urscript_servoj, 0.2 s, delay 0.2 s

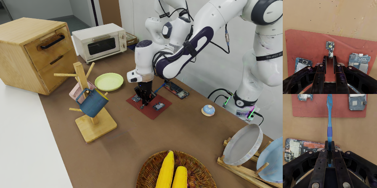R joints 21 -1 33 -137 -18 145 62, 323 52 66, 29 6 -96, 18 -98 0, 9. L joints -37 18 1 -116 0 132 -50, 509 84 16, 0 4 -100, 30 -95 -4, 18. Camera 898 574 638, -44 -60 -67, -80 59 0
servoj([0.3746, -0.0171, 0.5816, -2.3945, -0.3194, 2.5368, 1.0749]) # right
rq_move(230) # right
servoj([-0.6477, 0.3167, 0.0202, -2.0207, 0.0060, 2.2989, -0.8662]) # left
rq_move(204) # left

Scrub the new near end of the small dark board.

servoj([0.3449, 0.1257, 0.5587, -2.2567, -0.4209, 2.5142, 1.0828]) # right
rq_move(255) # right
servoj([-0.6215, 0.3064, 0.0174, -1.9842, -0.0380, 2.2779, -0.8073]) # left
rq_move(142) # left
